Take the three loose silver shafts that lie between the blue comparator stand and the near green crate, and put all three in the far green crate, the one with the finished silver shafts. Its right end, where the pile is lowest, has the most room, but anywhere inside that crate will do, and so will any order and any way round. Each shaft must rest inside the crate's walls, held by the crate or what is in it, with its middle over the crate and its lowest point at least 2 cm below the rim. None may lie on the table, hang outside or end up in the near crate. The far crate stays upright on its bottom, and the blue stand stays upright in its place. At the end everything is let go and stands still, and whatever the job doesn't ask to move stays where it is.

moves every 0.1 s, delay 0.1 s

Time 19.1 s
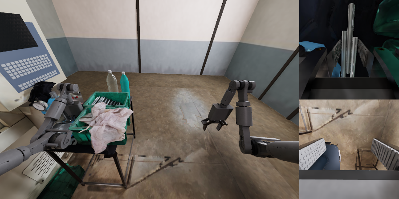C535 R600636361500600499600500501083e613607315 L367655389497600509598502519032e381604318 E500536

L500500500500500500489
L500500500500500500494
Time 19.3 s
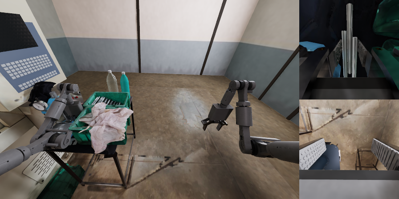C535 R600636361500600499600500501083e613607315 L367655389497600509598502519030e381604318 E500536

L500500500500500500494
L500497500501498500494
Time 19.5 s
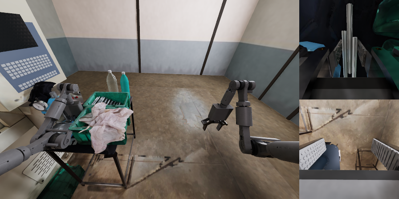C535 R600636361500600499600500501083e613607315 L367655389497600509598502519029e381604318 E500536

L501495500501497500504
L501491500500495499500
